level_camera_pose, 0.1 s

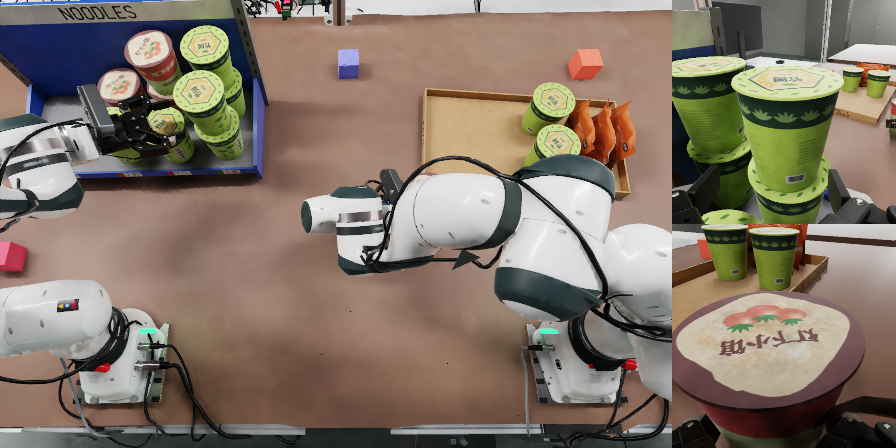R 214 998 418, 83 49 28, 34 -4 -94, 81. L -364 792 547, 83 29 47, 49 2 -87, 89. Camera 1034, -1 94 35, 100 1 0
R553749355583549528534496406081 L409698387583529547549502413089

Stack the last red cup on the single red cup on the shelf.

R553749356582548531535499406041 L409698387583529547549501413090
